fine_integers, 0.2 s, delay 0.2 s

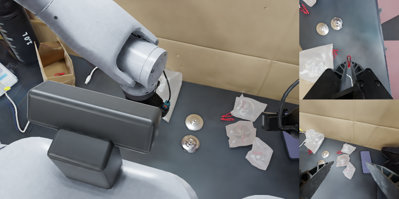R 353 -288 200, 54 16 -83, 28 -96 0, 82. L 296 45 118, -1 -1 -100, -96 27 1, 7. Camera -33 -76 857, 46 13 -88, 27 -96 0
35269,-28835,19970,-28947,-4098,-8924,8191,29585,4457,11837,18842,-24914,67,739

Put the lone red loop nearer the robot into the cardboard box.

35269,-28835,19971,-28947,-4098,-8924,8191,31931,10194,14820,13427,-28417,-48,0
